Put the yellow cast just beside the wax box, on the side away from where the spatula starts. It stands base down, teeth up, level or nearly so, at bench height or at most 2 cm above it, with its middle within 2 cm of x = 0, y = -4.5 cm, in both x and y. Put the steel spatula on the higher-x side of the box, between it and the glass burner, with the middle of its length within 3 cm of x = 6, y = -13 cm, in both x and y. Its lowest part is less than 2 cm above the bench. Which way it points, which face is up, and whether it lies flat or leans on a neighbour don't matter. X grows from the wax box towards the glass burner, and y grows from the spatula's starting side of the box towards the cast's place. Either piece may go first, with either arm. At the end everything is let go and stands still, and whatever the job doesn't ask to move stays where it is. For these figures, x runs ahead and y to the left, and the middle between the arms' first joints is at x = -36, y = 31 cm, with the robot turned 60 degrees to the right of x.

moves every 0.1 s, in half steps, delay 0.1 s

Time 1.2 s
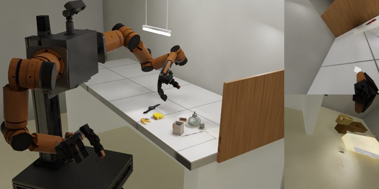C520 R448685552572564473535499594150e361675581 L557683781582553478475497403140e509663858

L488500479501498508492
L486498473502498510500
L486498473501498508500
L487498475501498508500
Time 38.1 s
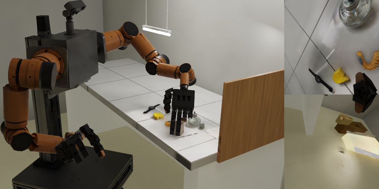C520 R448685552572564473535499594150e361675581 L545699692480585549547552429150e519645779

hold
hold
hold
hold
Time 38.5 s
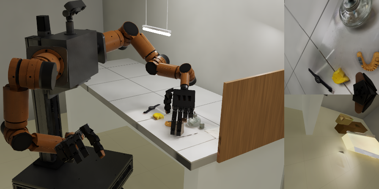C520 R448685552572564473535499594150e361675581 L545699692480585549548552429150e519645779

L500502500
L500504500
L500504500500498500500
hold
L500504500
L500506500
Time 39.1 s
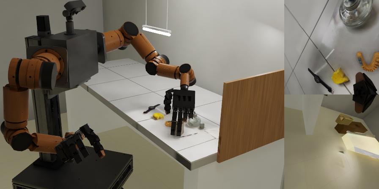C520 R448685552572564473535499594150e361675581 L545699692479585548549552430150e519645780

hold
hold
L502502499
L502504499
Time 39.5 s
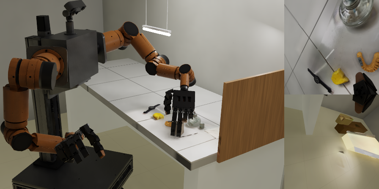C520 R448685552572564473535499594150e361675581 L546700692479585549549552430150e519645779

hold
L500502500
L500504500
hold
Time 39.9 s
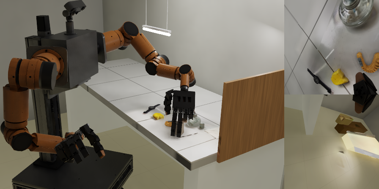C520 R448685552572564473535499594150e361675581 L546701692479585549549552430150e519645779

hold
L500504500
L500504500
L500500500
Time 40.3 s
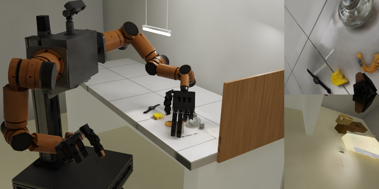C520 R448685552572564473535499594150e361675581 L546701692479585548549552430150e518645779

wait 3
L500504500
L498506501
L491504499
L483502495501496502500
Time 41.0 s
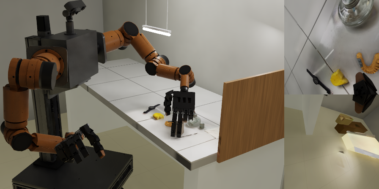C520 R448685552572564473535499594150e361675581 L545702692479585548549552430150e518646779

L478500491
L475502490500496500500
L478502491499494498500
L478502493499496498500
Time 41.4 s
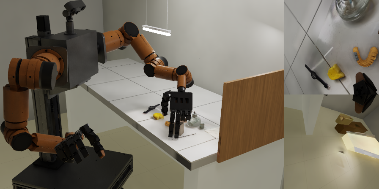C520 R448685552572564473535499594150e361675581 L541702690477585548551552432150e516649780

L476502492500496500500
L478500491500496500500
L480500492500496500500
L481502494
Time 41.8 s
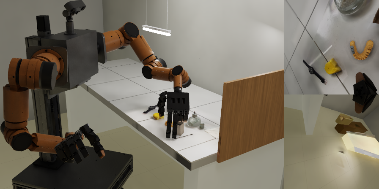C520 R448685552572564473535499594150e361675581 L536702688476585547553552433151e513652781

L490490497
L497478499
L503484503500504500500
L505496509500510500500
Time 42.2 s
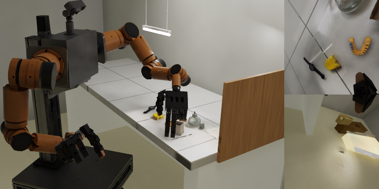C520 R448685552572564473535499594150e361675581 L534699688475585547553552433151e512652781

L506498511499510503500
L505498509499508503500
L504498505501506502500
L502498506501506502500
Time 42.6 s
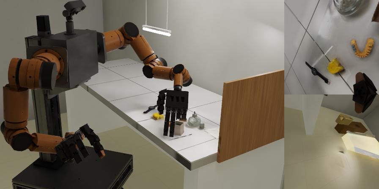C520 R448685552572564473535499594150e361675581 L535699690478585548548553430150e514651781

L503498508498508501500
L505498507498508501500
L504498505501506502500
L501498504
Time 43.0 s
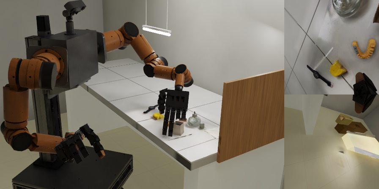C520 R448685552572564473535499594150e361675581 L536699691480585549543553427150e516649780

L501498504500504500500
L503498503500506500500
L503498503499504503500
L501498504498504501500
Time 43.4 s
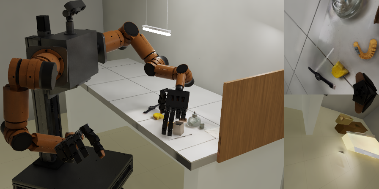C520 R448685552572564473535499594150e361675581 L536699692481585550541553426150e517647779

L501498504
L503498503501504502500
L504500505501506502500
L501498504
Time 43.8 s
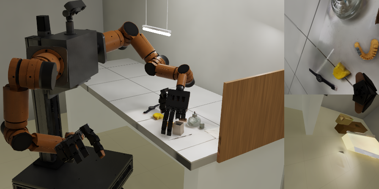C520 R448685552572564473535499594150e361675581 L537699693482585550538553424150e518646779

L501498504500504500500
L501500504500506500500
L503498501
hold
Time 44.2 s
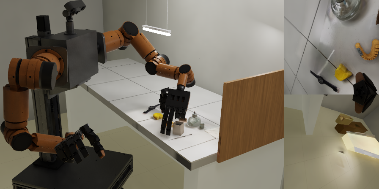C520 R448685552572564473535499594150e361675581 L537699694484585551535553423150e518644778

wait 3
L501502502
L503502501
L503504501
L503504501
